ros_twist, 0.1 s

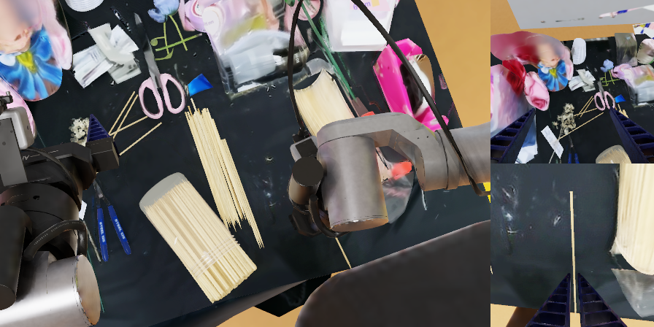R 226 -107 12, -1 1 -100, 7 -100 -1, 12. L 437 216 244, 80 -13 -58, -15 -99 3, 103. Camera 155 60 1009, 20 -7 -98, -35 -94 0

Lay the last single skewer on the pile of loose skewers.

right_twist: {linear: {x: 0.002, y: 0.001, z: 0.030}, angular: {x: 0.00, y: 0.00, z: 0.00}}
right_gripper: {position: 0.011}
left_twist: {linear: {x: 0.000, y: 0.000, z: 0.000}, angular: {x: 0.00, y: 0.00, z: 0.00}}
left_gripper: {position: 0.103}
